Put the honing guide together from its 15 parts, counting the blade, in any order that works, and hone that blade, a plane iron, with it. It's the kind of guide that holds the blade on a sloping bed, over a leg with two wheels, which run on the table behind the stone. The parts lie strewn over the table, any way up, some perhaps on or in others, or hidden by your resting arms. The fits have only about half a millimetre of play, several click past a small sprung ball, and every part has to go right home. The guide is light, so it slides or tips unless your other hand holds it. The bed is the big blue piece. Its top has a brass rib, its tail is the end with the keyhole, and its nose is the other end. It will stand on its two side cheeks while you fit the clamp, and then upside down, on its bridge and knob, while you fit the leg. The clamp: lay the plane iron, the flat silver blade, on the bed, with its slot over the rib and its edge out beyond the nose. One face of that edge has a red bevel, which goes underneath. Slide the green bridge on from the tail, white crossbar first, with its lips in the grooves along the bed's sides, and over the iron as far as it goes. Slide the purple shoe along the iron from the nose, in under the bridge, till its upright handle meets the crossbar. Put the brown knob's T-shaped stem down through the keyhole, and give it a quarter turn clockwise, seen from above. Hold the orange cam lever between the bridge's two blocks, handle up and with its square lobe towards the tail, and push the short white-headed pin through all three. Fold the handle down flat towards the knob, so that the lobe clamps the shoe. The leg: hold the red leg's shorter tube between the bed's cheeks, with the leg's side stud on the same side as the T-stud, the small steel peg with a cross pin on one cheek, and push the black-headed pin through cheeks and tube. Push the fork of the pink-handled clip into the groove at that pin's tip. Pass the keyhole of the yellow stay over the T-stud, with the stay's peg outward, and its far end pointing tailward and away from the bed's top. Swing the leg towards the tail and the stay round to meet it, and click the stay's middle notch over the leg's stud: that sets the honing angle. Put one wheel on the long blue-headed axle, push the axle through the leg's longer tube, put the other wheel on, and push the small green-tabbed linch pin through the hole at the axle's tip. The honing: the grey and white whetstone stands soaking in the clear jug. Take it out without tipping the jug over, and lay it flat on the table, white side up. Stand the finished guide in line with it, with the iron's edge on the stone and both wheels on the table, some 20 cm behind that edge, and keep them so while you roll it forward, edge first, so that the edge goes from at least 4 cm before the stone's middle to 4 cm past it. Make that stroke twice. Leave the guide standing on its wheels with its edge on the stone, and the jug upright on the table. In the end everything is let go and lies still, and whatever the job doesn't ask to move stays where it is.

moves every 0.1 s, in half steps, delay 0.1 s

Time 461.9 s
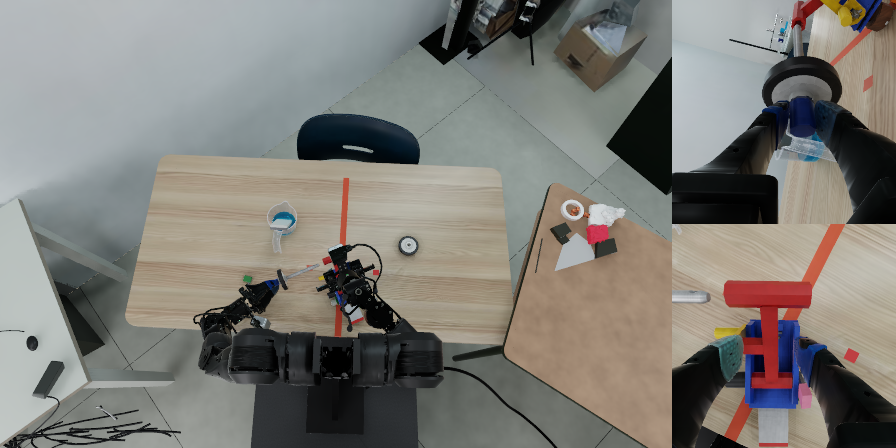C570 R500801327478583552592500539037e549767263 L456804317580500560516597479018e432760260

R496510511
R495508513502502501500
R496508511
R496508511
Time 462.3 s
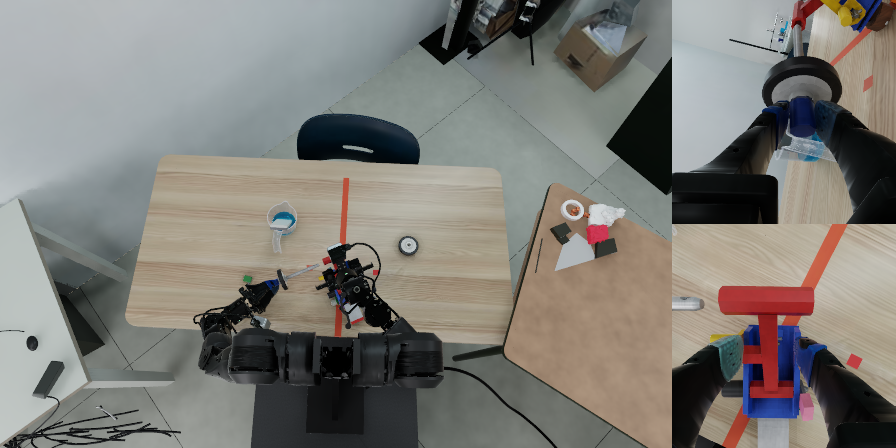C570 R499804328478582552592500539037e548767263 L456804317580500560516597479018e432760260

R496510511
R495510513
R495508513
R496508511
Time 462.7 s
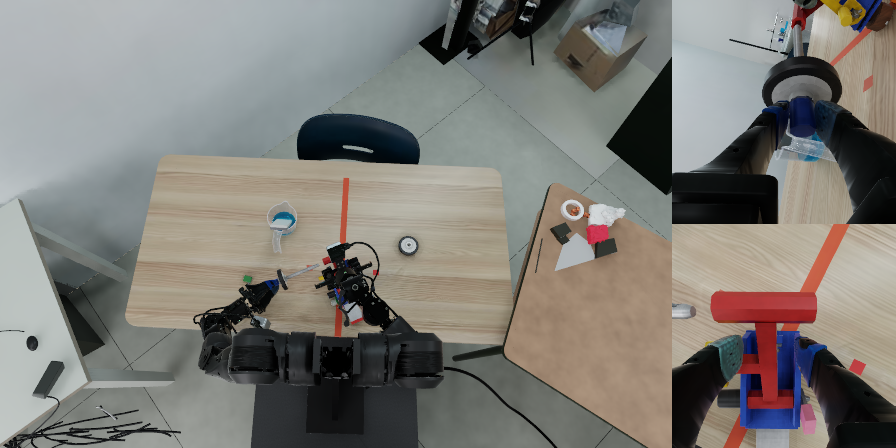C570 R499806330478582552592500539037e547767264 L456804317580500560516597479018e432760260

R496508511
R495506509
R496500507e507498511
R497496505e508498509
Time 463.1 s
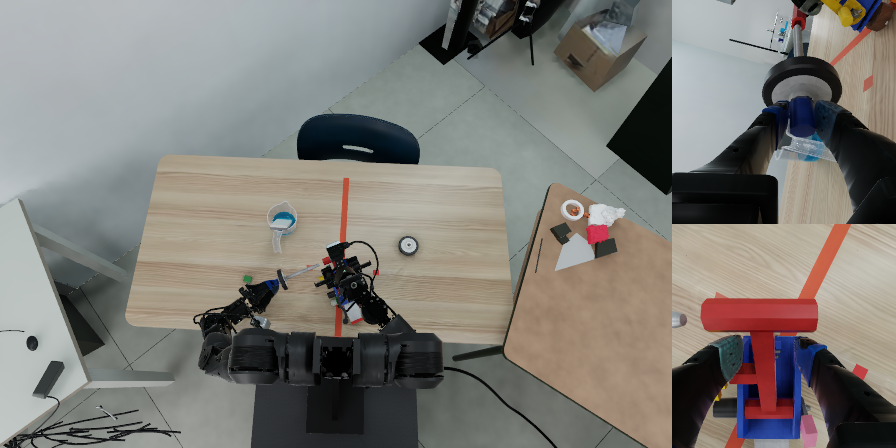C570 R498808331478582552592501538037e546767265 L456804317580500560516597479018e432760260

R500496504
hold
hold
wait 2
R500498500501502503463
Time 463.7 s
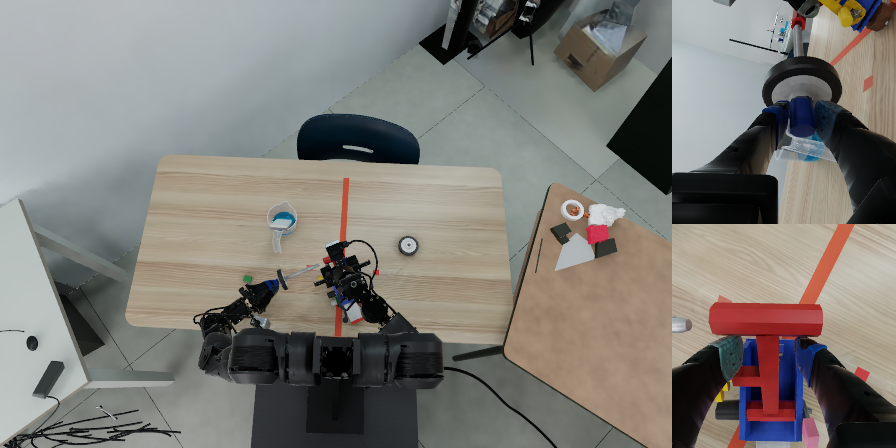C570 R498808332477582552592501539037e546767266 L456804317580500560516597479018e432760260

R500498500501502503463
R502500501500500500479
R500500500500500500487
R500500500500500500487
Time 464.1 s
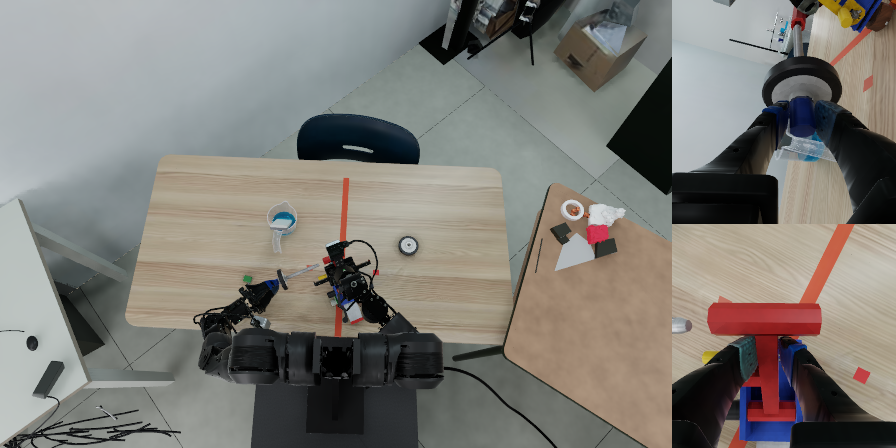C570 R498808332477582553592501538014e547767266 L456804317580500560516597479018e432760260

R499500497500500500487
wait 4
L503496502498500503490
L505492503496500507490
L504490500495500509490
L502494497494500510490
L505496496495502509490
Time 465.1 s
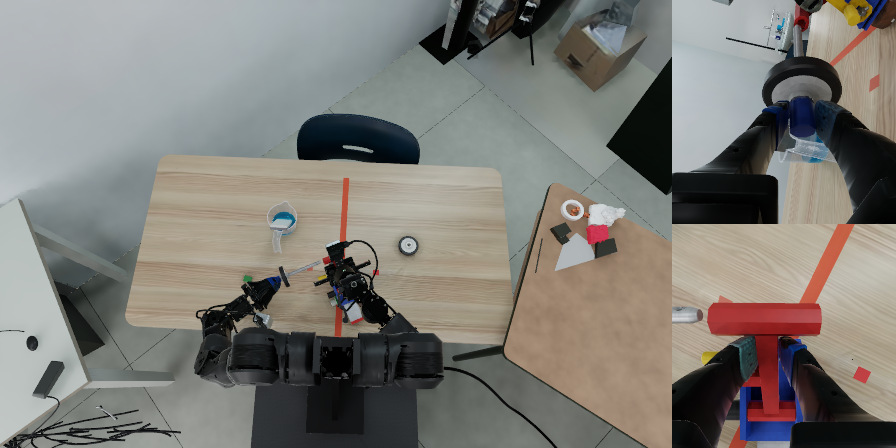C570 R498808332477582553592501538014e547767266 L458802319579504561512597479018e430758257

L508500498495502504490
L504502498
hold
hold
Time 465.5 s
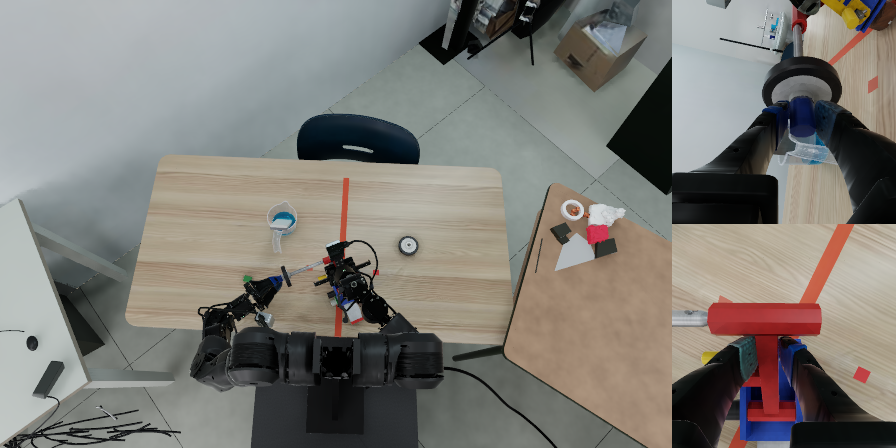C570 R498808332477582553592501538014e547767266 L459802319579506561510597477018e428757255

hold
hold
hold
L497502498
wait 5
L498500499
hold
hold
hold
hold
L504500500
L506500501
L510500503
L515500506
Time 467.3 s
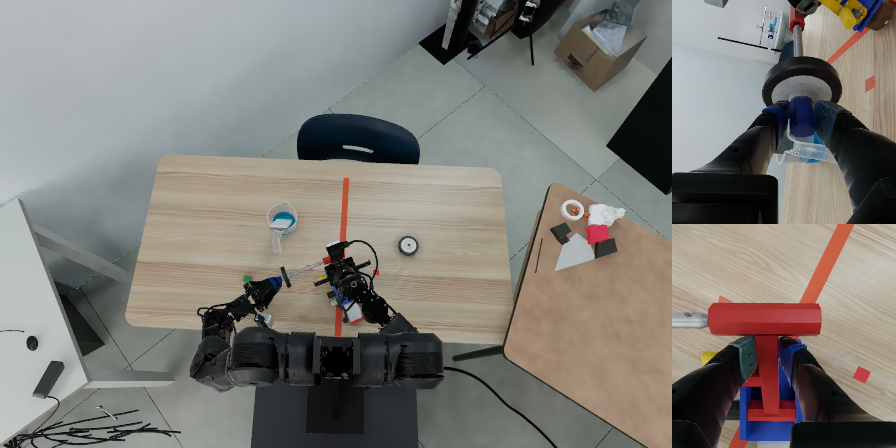C570 R498808332477582553592501538014e547767266 L459802318579507561509597476018e428757255

L518500506
L516498505
L518498506e518512492
L520500505e520514493
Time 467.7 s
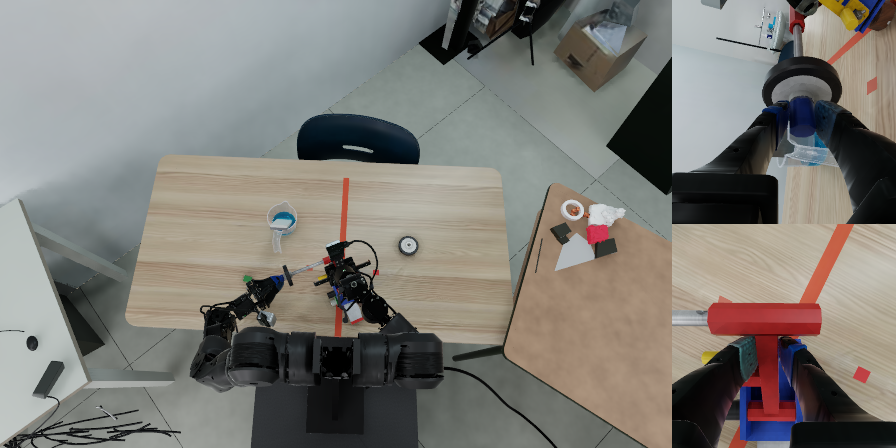C570 R498808332477582553592501538014e547767266 L460802319579508560508597476018e429757254

L519500504
L519502504
L518500506
L518500506
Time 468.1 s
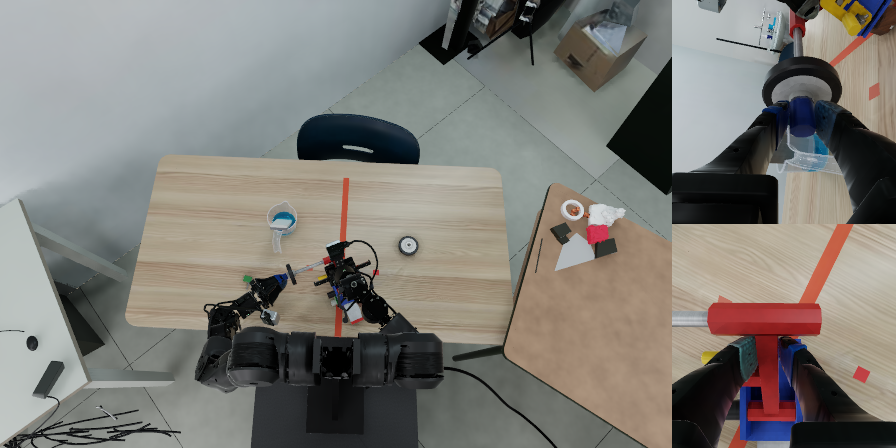C570 R498808332477582553592501538014e547767266 L463802320579508561509597476018e431758254

L518500506
L519500507
L519500507e519512495
L519500507e521512496
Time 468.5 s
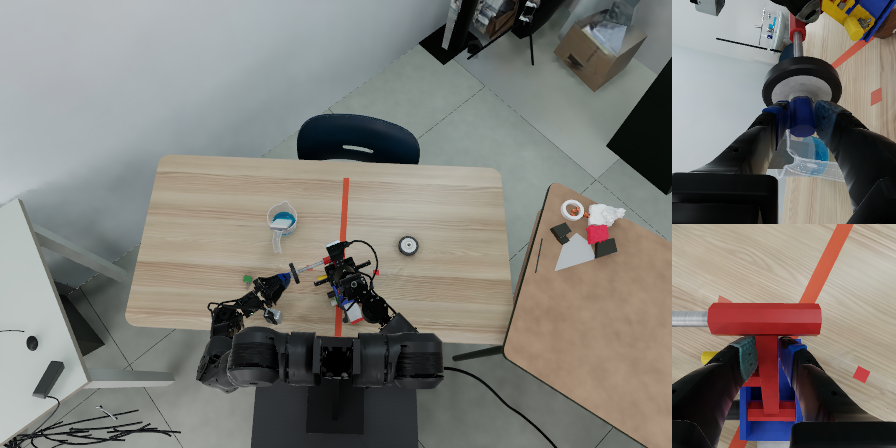C570 R498808332477582553592501538014e547767266 L465802321579508561509597476018e432759254

L519500507
L518500506
L518500506
L519500507
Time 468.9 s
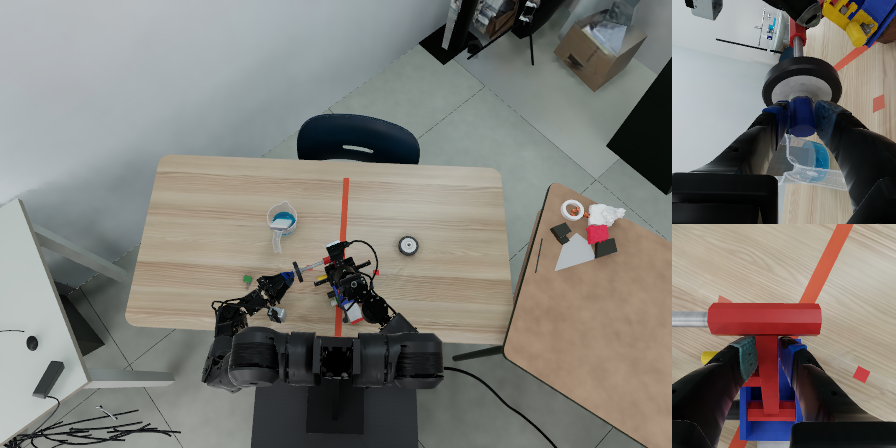C570 R498808332477582553592501538014e547767266 L467802322579508561509597476018e434760253

L517500507
L519500507
L521500508
L519500507e519510499
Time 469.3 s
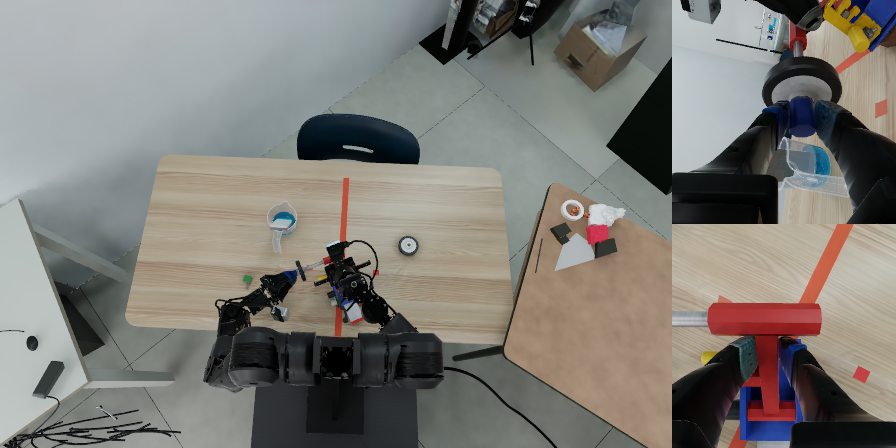C570 R498808332477582553592501538014e547767266 L469802323579508561509597476018e435761254

L517498507e520510498
L519500507
L519500507
L519500504
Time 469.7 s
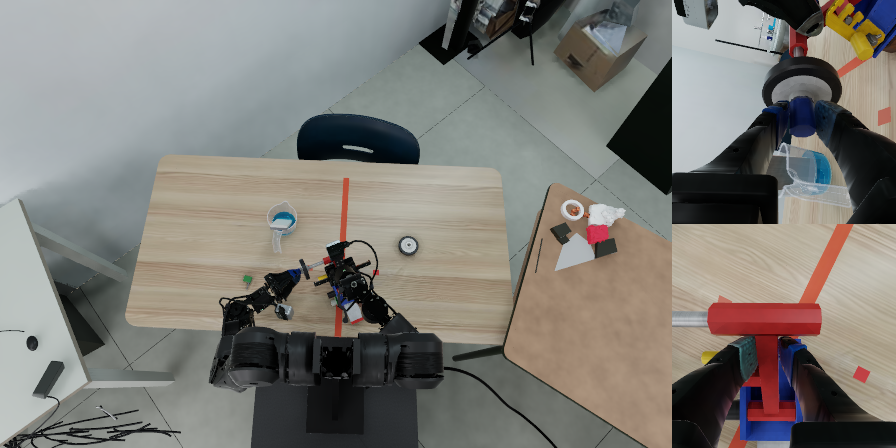C570 R498808332477582553592501538014e547767266 L472802324579508561509597476018e437762254

L519500507
L518500508
L518498508
L518498508
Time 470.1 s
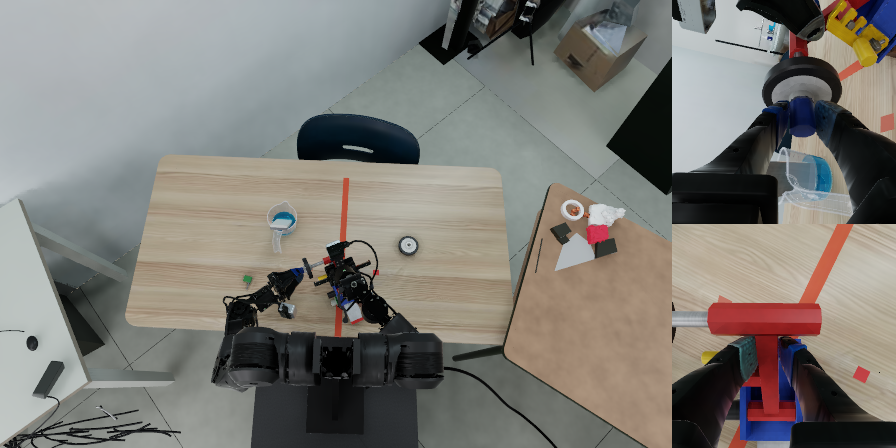C570 R498808332477582553592501538014e547767266 L474802325579508561509597476018e438763254

L518500508
L518500508
L521500508
L518498508
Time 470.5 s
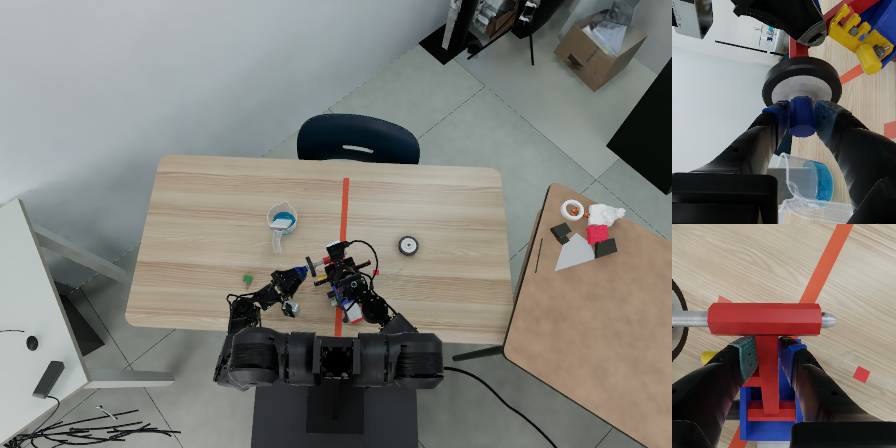C570 R498808332477582553592501538014e547767266 L477802326579508561509597476018e439763254

L518498508
L518500508
L517500507
L519500507
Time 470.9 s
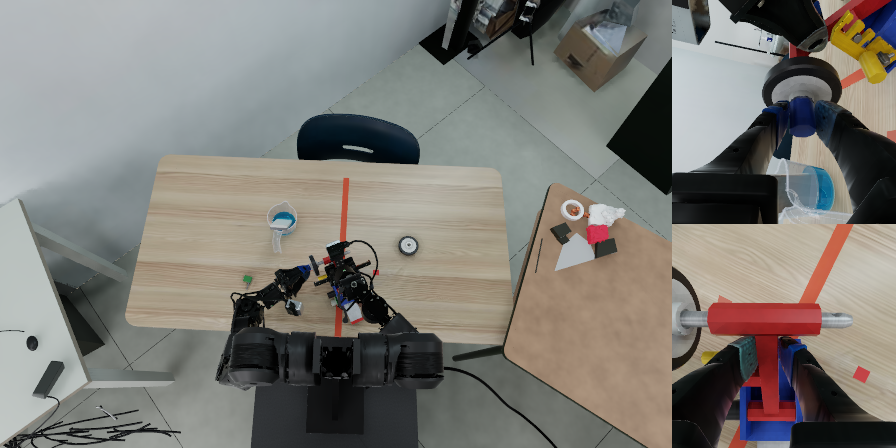C570 R498808332477582553592501538014e547767266 L479802327579508561509597476018e440764255

L518498508
L518498508
L519500507e518506501
L520500509e520508502
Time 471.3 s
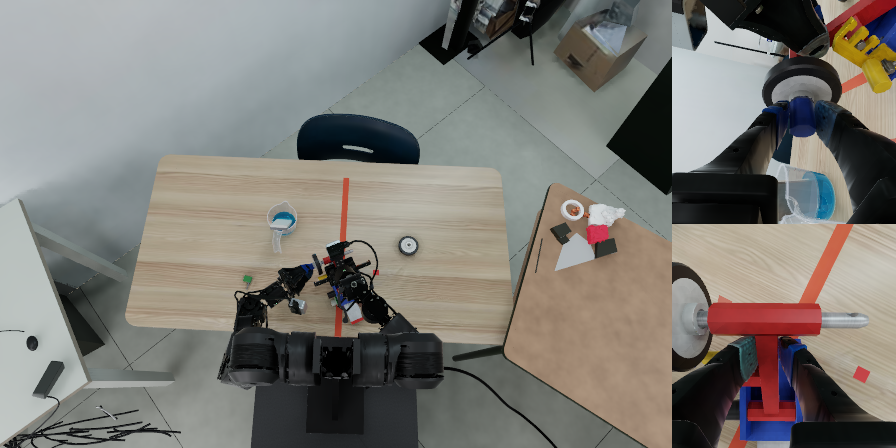C570 R498808332477582553593501538014e547767266 L481802328579508561509597476018e442764255

L519500507
L511498504
L508498502
L508500502
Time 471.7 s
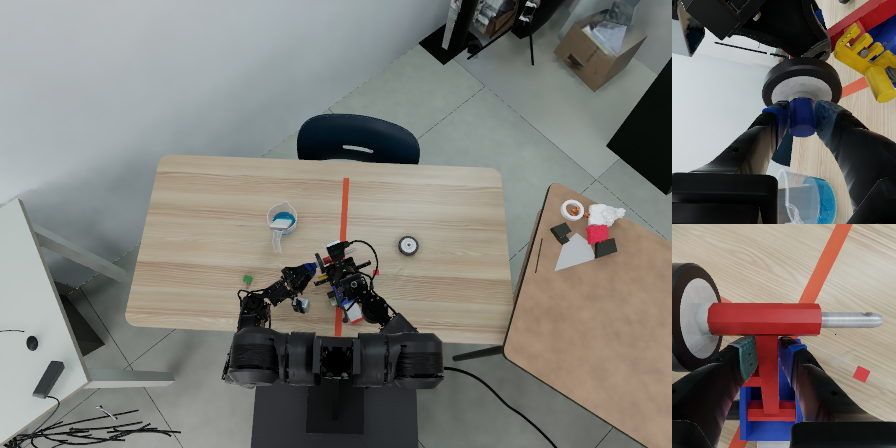C570 R498808332477582553593501538014e547767266 L483803329579508561509597476018e443765256

L508500502
L508500502
L506498501
L504498500
hold
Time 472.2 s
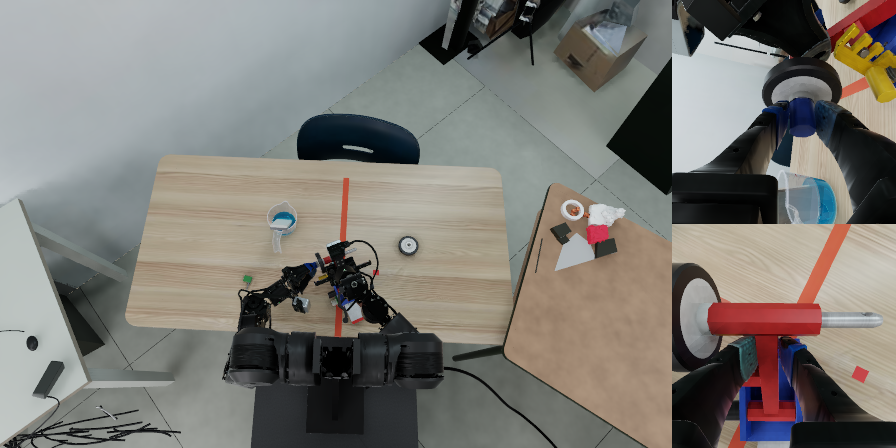C570 R498808332478582553593501537014e547767266 L483802329579508561509597476018e444765256

L500500500
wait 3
R502502501 L497500501
R507502504501502498490 L495498504500498500490
R505502503501502498516 L495498504
R503500502501502498516 L496500502
R503500502500502500512
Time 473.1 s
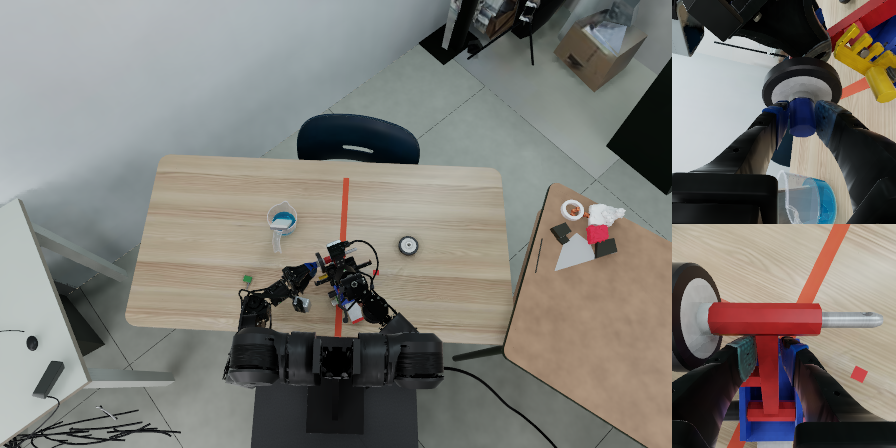C570 R498808332478582553593501538021e547767266 L484802329579508561509597476018e444765256

R503502502
R503502502 L496500500
R505500503 L496500500
R503500502
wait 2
R505488487
R506476478498498499500
R503474474
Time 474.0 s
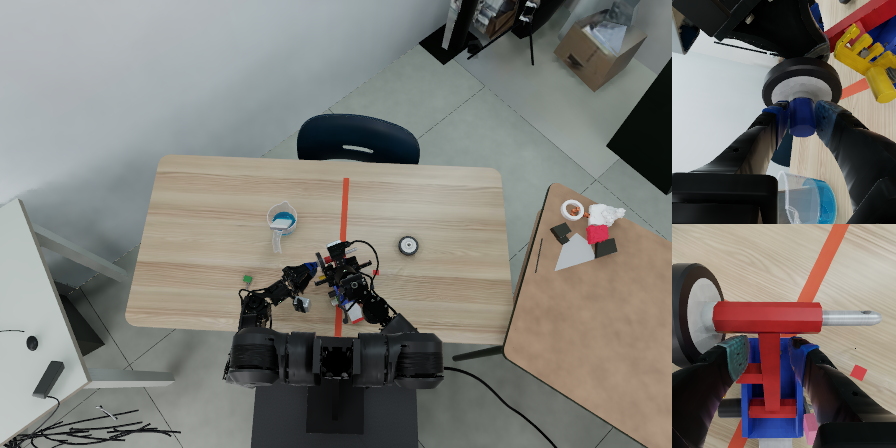C570 R498806331478582553593501537028e547767265 L484802329579508561509597476018e444765256

R502486485
R503488488
R505486487
R504486489
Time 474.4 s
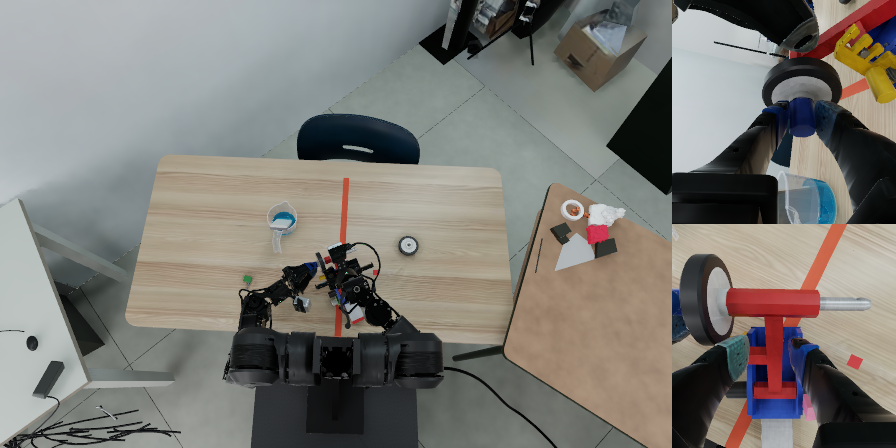C570 R499802328478582553593501538028e549767264 L484802329579508561509597476018e444765256

R503488488
R504488489
R503488488
R504490489e497502485
